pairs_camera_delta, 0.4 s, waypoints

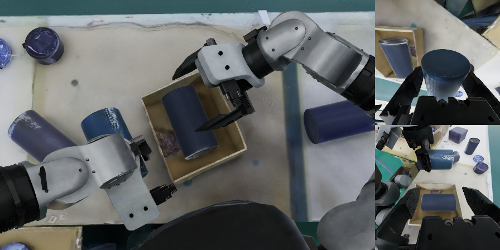R 5 -34 588, -78 45 44, -39 -89 22, 82. L -98 63 611, -5 12 99, -89 45 -10, 63. Camera 717, 0 -23 -97

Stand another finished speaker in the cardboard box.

R: position x=+0 y=+0 z=+0 | L: position x=+22 y=-43 z=-5 rotation rx=-6.7 ry=+12.9 rz=-26.6 grip=-15
